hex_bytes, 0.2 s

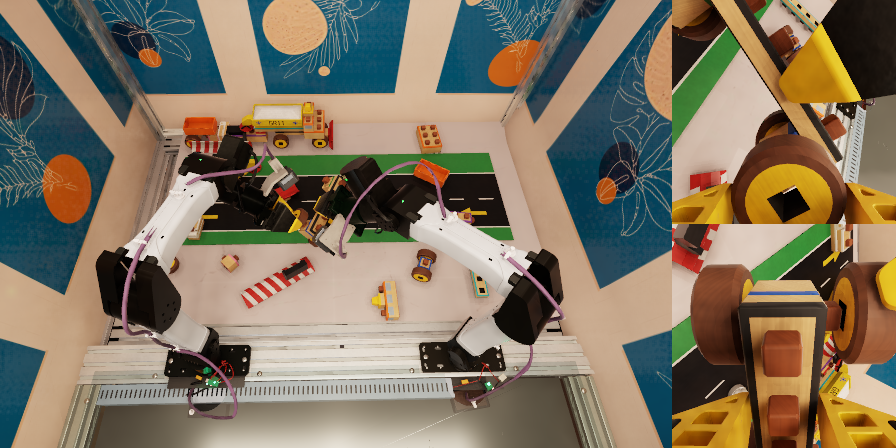R -24 716 438, -64 70 33, -66 -71 25, 31. L -96 709 423, 80 59 -9, 33 -57 -76, 51. Camera 943, 0 87 50, 100 0 0

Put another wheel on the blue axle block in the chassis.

800800800800800800FFF80082582D7ED7FD814E28
